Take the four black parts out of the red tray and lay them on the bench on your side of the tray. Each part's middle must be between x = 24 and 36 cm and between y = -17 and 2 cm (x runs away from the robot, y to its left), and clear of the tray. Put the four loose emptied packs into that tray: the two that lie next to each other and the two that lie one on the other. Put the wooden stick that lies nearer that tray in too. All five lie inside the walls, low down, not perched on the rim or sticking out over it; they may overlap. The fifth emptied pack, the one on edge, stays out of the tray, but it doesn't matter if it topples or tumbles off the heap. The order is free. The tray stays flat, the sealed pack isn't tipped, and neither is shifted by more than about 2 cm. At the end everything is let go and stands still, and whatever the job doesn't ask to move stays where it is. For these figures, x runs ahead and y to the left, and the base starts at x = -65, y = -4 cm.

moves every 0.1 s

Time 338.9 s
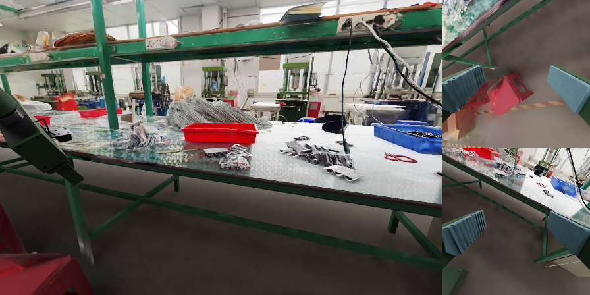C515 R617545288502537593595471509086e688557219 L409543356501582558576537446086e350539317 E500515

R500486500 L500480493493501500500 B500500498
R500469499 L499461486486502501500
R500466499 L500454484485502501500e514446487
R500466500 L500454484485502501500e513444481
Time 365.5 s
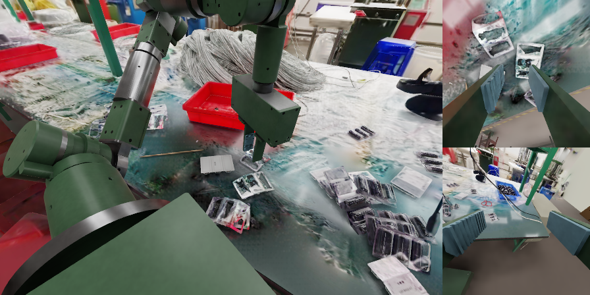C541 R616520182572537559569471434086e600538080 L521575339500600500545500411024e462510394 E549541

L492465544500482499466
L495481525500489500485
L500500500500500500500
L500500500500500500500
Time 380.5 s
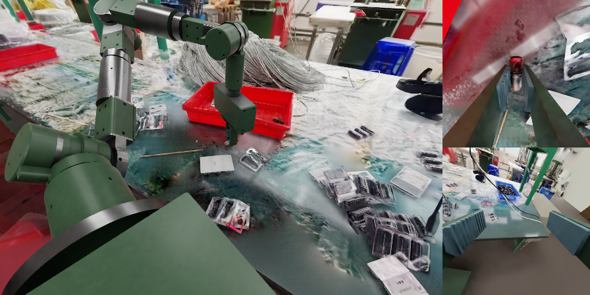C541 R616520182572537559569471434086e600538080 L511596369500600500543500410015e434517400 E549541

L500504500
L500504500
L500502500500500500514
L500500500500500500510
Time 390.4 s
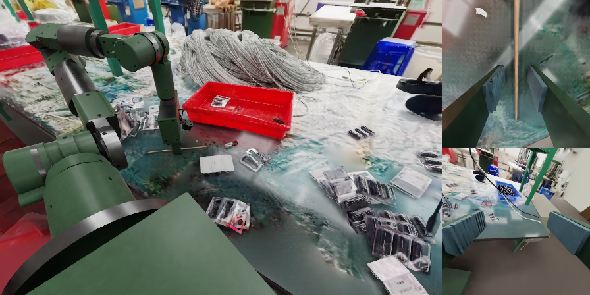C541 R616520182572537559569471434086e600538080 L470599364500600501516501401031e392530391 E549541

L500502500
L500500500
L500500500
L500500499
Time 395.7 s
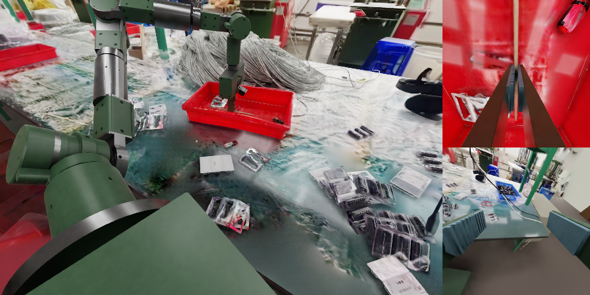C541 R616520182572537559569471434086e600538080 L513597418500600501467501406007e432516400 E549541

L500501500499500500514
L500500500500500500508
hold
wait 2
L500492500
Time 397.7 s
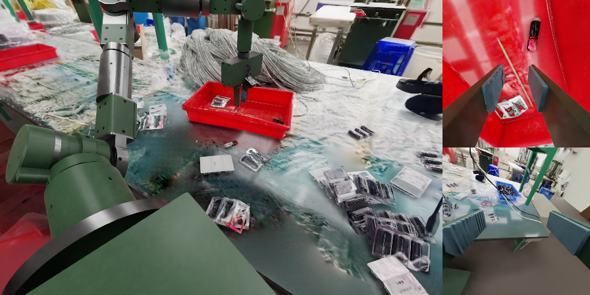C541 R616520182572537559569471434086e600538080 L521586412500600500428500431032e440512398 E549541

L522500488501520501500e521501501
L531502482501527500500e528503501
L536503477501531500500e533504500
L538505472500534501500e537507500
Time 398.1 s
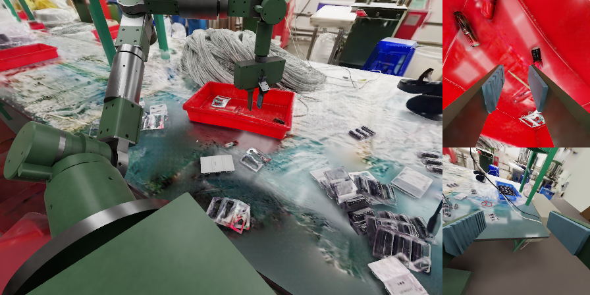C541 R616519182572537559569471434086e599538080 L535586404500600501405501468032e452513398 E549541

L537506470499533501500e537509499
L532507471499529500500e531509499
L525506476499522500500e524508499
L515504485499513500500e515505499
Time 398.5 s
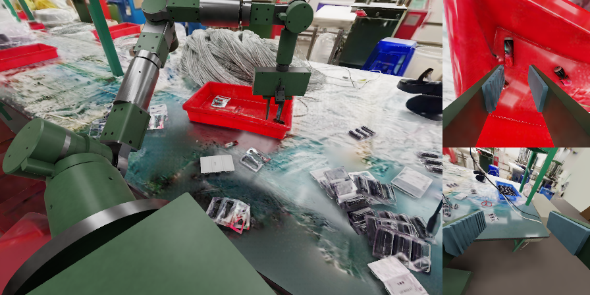C541 R616519182572537559569471434086e599538080 L547589392500600500400500506032e464516397 E549541

L505502494500505500500e505502500
hold
hold
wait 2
L502505498500498500500
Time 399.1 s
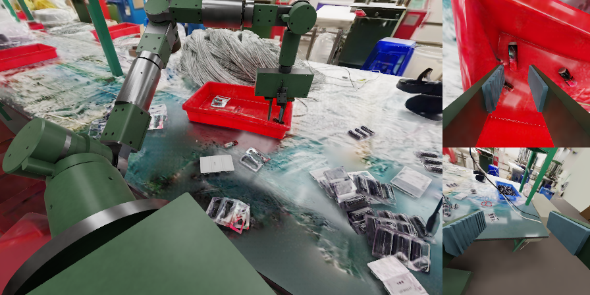C541 R616519182572537559569471434086e599538080 L548589392501600500400501508032e465517397 E549541

L505510496499495500500
L505510496499496500500
L502511498
L500513499
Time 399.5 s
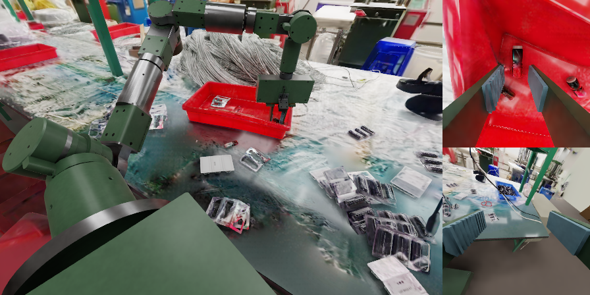C541 R616519182572537559569471434086e599538080 L550594390501600499400501505032e467519398 E549541

L500513500
L500509500
L500505500
L500502500500499500467
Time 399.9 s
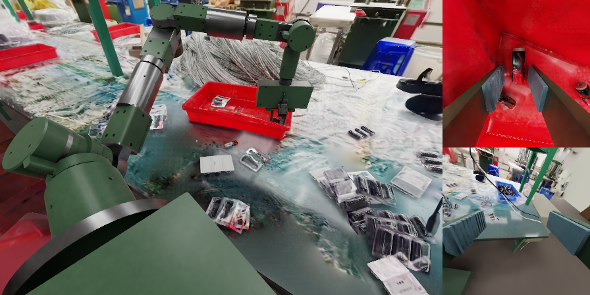C541 R616519182572537559569471434086e599538080 L550597390500600500400500505024e467520398 E549541

L500501500500499500467
L500500500500500500484
L500499500500500500485
L500500500500500500485
L500480500
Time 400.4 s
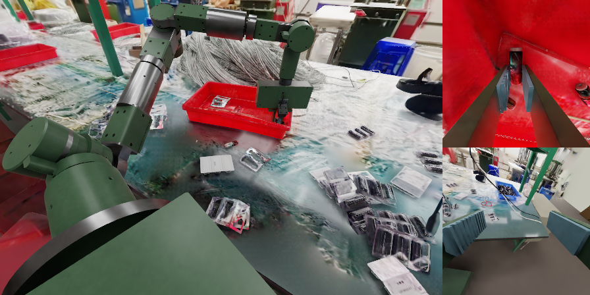C541 R616519182572537559569471434086e599538080 L550596390500600499400500504015e467519398 E549541

L500459500
L501451500
L500452500
L500473500
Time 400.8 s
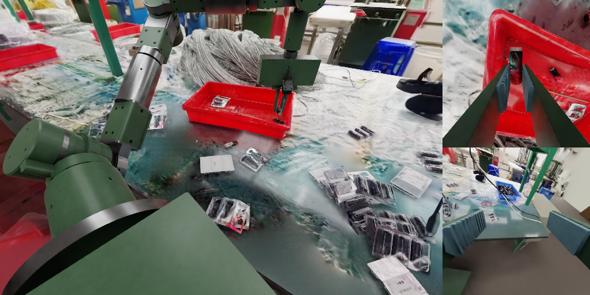C541 R616520182572537559569471434086e599538080 L549578390501600499400501503015e467512395 E549541

L500493500
hold
hold
L495499497500502500490e495499501
L483498488500507500490e483497503
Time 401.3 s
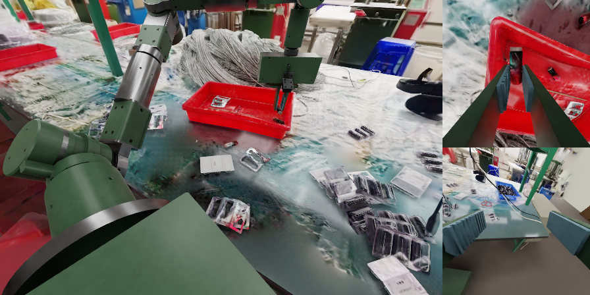C541 R616519182572537559569471434086e599538080 L548577389500600500400500507015e465511394 E549541

L468499478500512500490e469496505
L457499472500515499490e460496505
L455500471500515499490e458497504
L460502476501513500490e465499503
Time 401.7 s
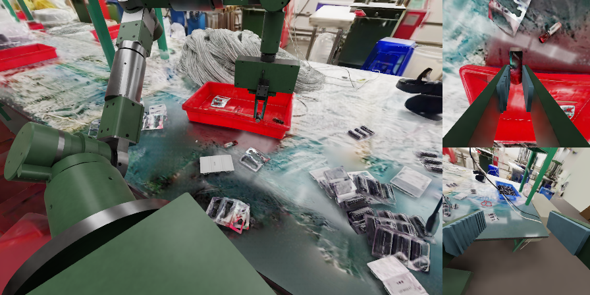C541 R616519182572537559569471434086e600538080 L529578377500600500404500528015e450510396 E549541

L474502485501508500490e478501502
L490500495500503500490e491500501
hold
hold
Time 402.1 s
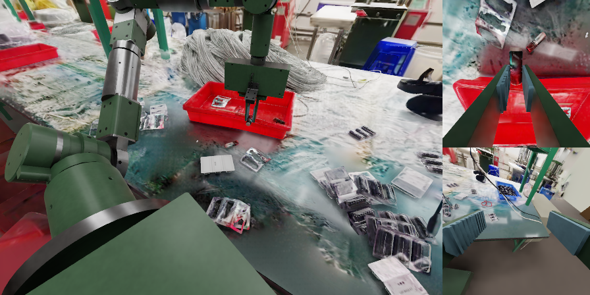C541 R616519182572537559569471434086e599538080 L525578375500600500406500533015e446510397 E549541

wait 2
L501506500
L501512500
L500514499
L500513500
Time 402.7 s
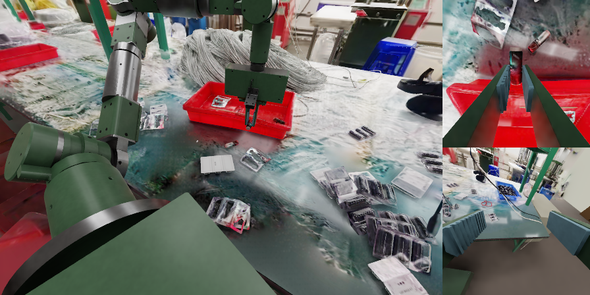C541 R616519182572537559569471434086e599538080 L525582375500600500406500534015e446512398 E549541

L500513500
L500514500
L500510500
L500509500
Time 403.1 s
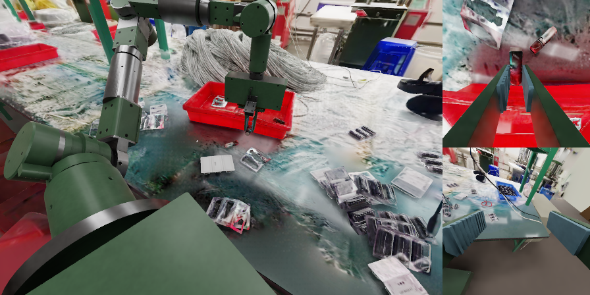C541 R616519182572537559569471434086e599538080 L525587375500600500406500534015e446514399 E549541

L500512500
L500514500
L500514500
L500514500
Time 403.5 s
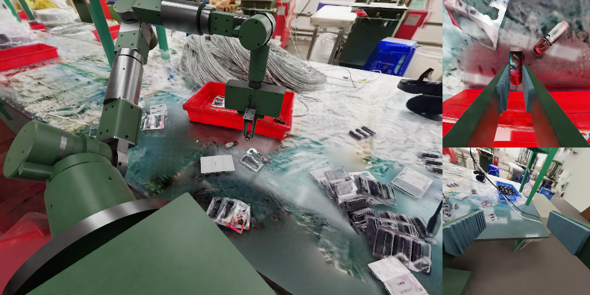C541 R616519182572537559569471434086e599538080 L525593375500600500406500534015e447516400 E549541

L501514500
L500509500
L500505500
L500504500
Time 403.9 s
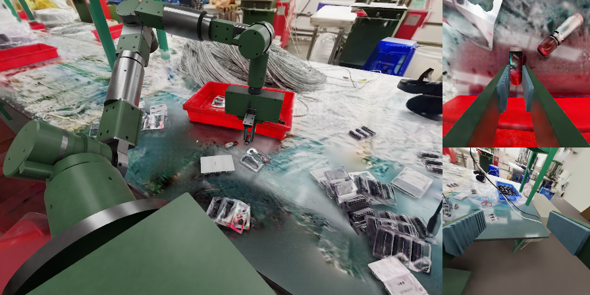C541 R616519182572537559569471434086e599538080 L525597375500600500406500534015e447518401 E549541

L500502500500500499514
L500500500500500499510
L500500500500500500505
hold
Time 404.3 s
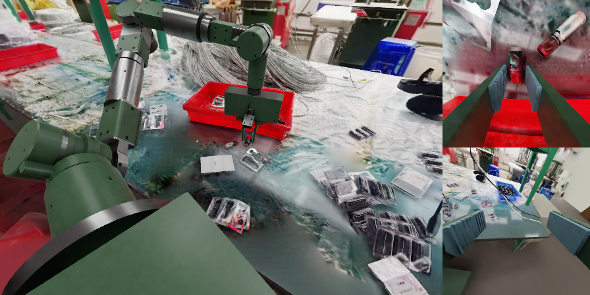C541 R616519182572537559569471434086e599538080 L525597375501600500406500534025e447518401 E549541

hold
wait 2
L500492500
L500484500
L499483495
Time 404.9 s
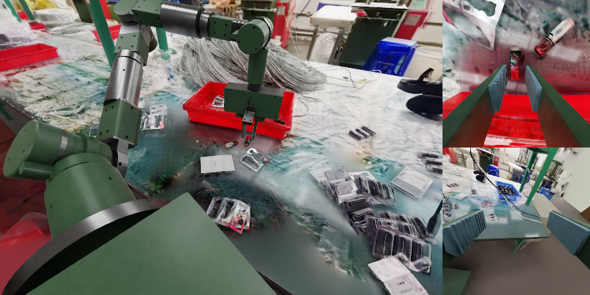C541 R616519182572537559569471434086e599538080 L525594374501600500406501533025e446517400 E549541

L497485490
L497487487500508500540
L497488486500516500540
L498494492500510500540
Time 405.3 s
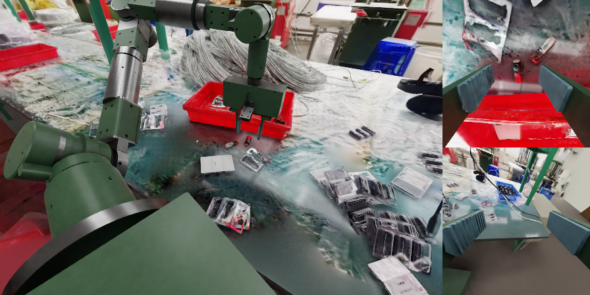C541 R616519182572537559569471434086e599538080 L524588369501600499411501545069e446515399 E549541

L499499498500502500524
L500500500500500500508
hold
hold
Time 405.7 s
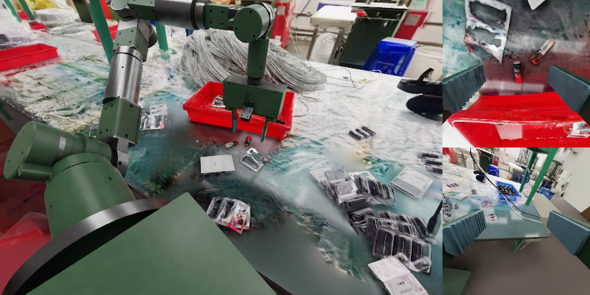C541 R616519182572537559569471434086e600538080 L524588369501600499411501546085e447514399 E549541

hold
L501498492500504500500e504499499
L504495470500517500500e515497498
L504494445501532500500e529495495
L499494426501542500500e539495493
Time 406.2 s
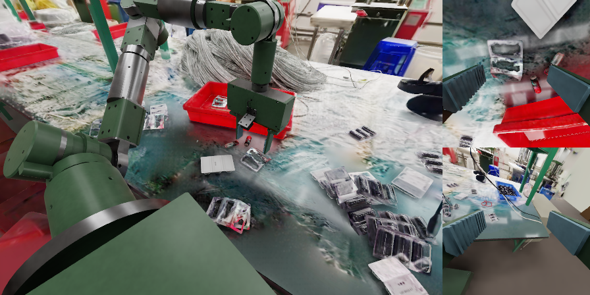C541 R616519182572537559569471434086e599538080 L525586352501600500432501574085e455513397 E549541

L489496417500550500500e546496490
L478499417500553501500e549499488
L470502427500551501500e550502486
L468503442500546501500e544504486
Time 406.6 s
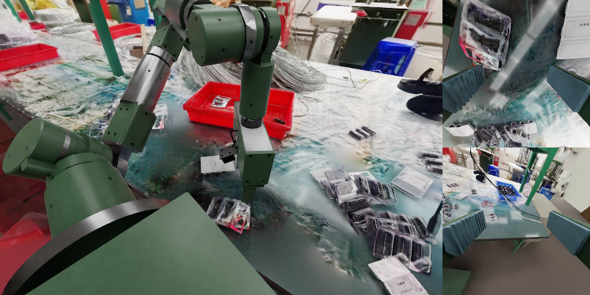C541 R616519182572537559569471434086e599538080 L514586319500600499504501600085e474513392 E549541

L472503459500536500500e535504488
L482503477500521500500e521503492
L493501492500508500500e509501496
L499500498
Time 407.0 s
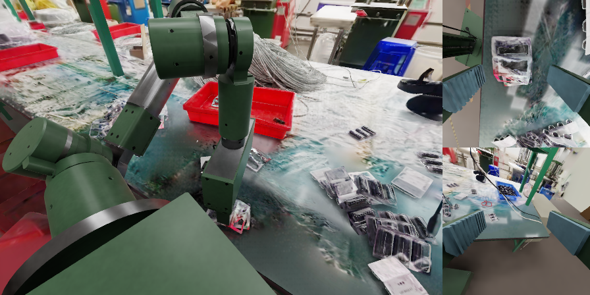C541 R616519182572537559569471434086e599538080 L507586310500600499531501595085e483514389 E549541

hold
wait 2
L499505498500498501500
L498510496500496501500
L499512497
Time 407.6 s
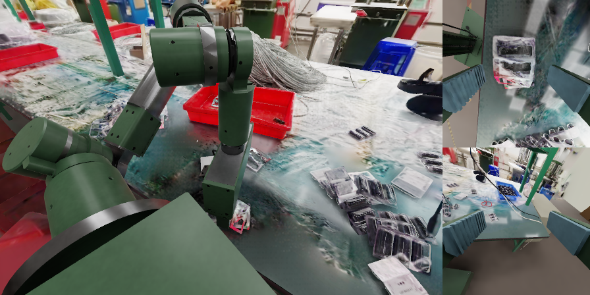C541 R616519182572537559569471434086e599538080 L507589309500600499528501596085e484515389 E549541

L500513499
L500513500
L499513500
L499514500
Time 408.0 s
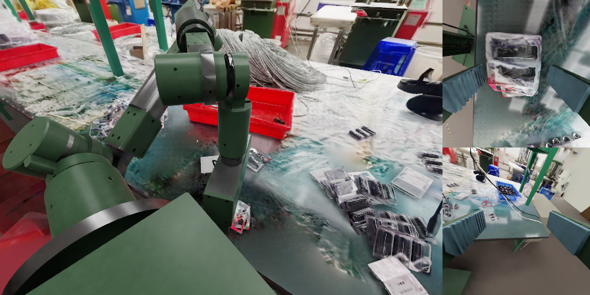C541 R616519182572537559569471434086e599538080 L507595309500600500528501596085e486517389 E549541

L500512500
L500507500
L500504500e505509501
L500502500500500500460e505507501
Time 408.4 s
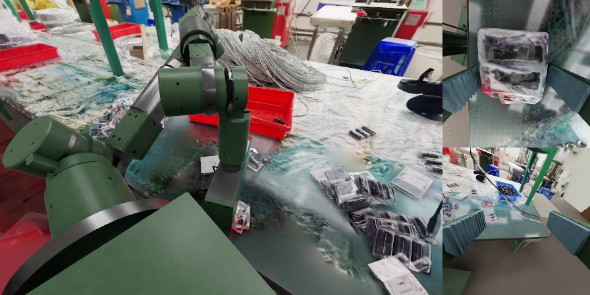C541 R616519182572537559569471434086e599538080 L507598309499600499528501596077e488520389 E549541

L500501499500500500460
L500500500500500500460
L500500500500500500460
L500500500500500500460
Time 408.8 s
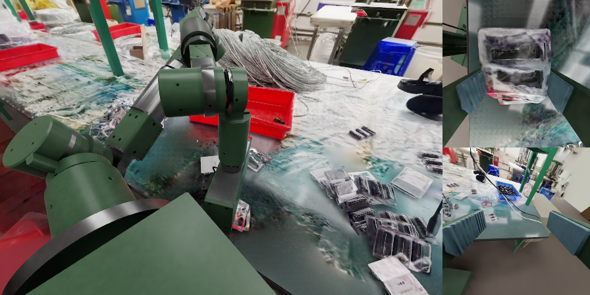C541 R616519182572537559569471434086e599538080 L507598309499600499528501596062e487520390 E549541

L500500500500500500460
L502477510
L503455520
L504448523500491499490
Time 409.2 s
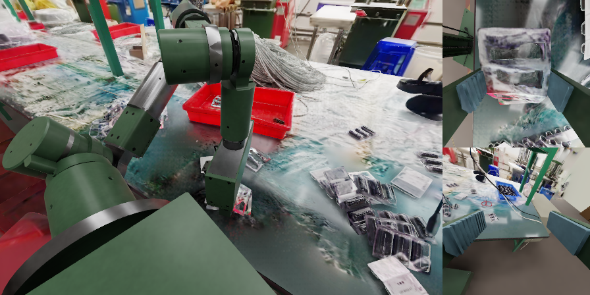C541 R616519182572537559569471434086e599538080 L508586314499600500526501597062e481517391 E549541

L504449522500483499490
L502471513500490500490
L500493503
hold
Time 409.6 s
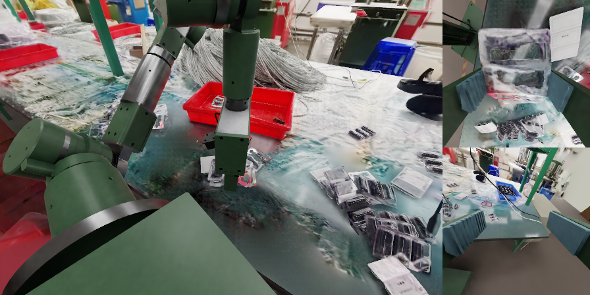C541 R616519182572537559569471434086e599538080 L508576319500600499514501599062e473513393 E549541

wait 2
L502499501500498500490e499499500
L507497503499492500490e498499500
L514496507498485500490e496499501
L520495513498478501490e494498501
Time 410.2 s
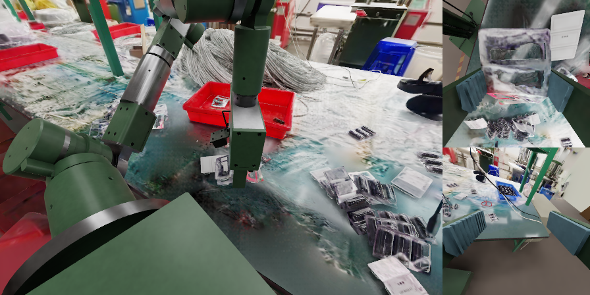C541 R616519182572537559569471434086e599538080 L513575321499600498498502600062e472512393 E549541

L525494519498471502490e493498501
L530493525497465502490e491498502
L533494533497461501490e489499503
L534495542498457502490e488499503
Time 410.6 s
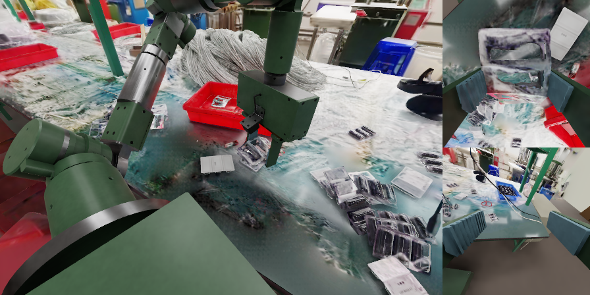C541 R616519182572537559569471434086e599538080 L527573333498600493444505583062e468512394 E549541

L533497551498453502490e487498503
L530499560498451502490e486499503
L525500568499450503490e486499503
L519502574500449503490e487500503
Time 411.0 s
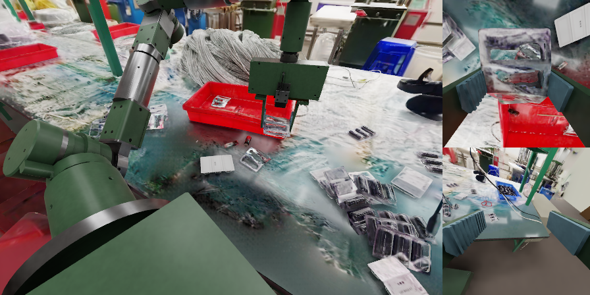C541 R616519182572537559569471434086e599538080 L540572360501600491402503520062e462511395 E549541

L511504578500449503490e486501503
L503506581501450503490e486501503
L495507580502452503490e487501503
L488507577502455502490e487501503
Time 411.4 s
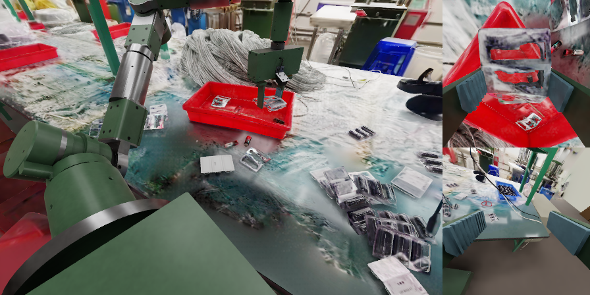C541 R616520182572537559569471434086e599538080 L541575395502600494415499447062e457512397 E549541

L482506572502459502490e488501503
L478506564502464502490e491501502
L478506554502469502490e492501502
L480504543502475502490e494502502
